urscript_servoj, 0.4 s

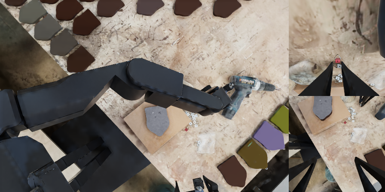R joints -79 80 112 -119 -62 20 33, 284 -275 118, 19 44 -88, 91 -41 -1, 99. L joints 65 13 -88 38 86 49 -69, 524 -81 14, -2 0 -100, -2 -100 0, 21. Camera 287 20 819, 6 8 -100, 82 -58 0
servoj([-1.3868, 1.4001, 1.9462, -2.0751, -1.0771, 0.3463, 0.5749]) # right
rq_move(4) # right
servoj([1.1369, 0.2242, -1.5438, 0.6545, 1.5081, 0.8520, -1.1959]) # left
rq_move(201) # left

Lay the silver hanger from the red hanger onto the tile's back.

rq_move(1) # right
servoj([1.2323, 0.1400, -1.5542, 0.9144, 1.5064, 0.9913, -1.2879]) # left
rq_move(211) # left
